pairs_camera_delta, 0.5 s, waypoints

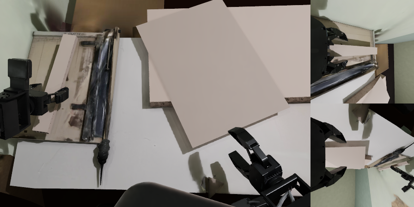R 208 101 732, -41 -52 75, -19 -76 -63, 65. L -323 -47 834, 9 -32 94, 99 14 -5, 45. Camera 838, 0 -35 -94

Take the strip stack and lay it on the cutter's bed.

R: position x=+1 y=+9 z=+18 rotation rx=+4.4 ry=-0.5 rz=+0.5 grip=+1 | L: position x=-23 y=-2 z=+24 rotation rx=+0.3 ry=-1.1 rz=-3.5 grip=-15
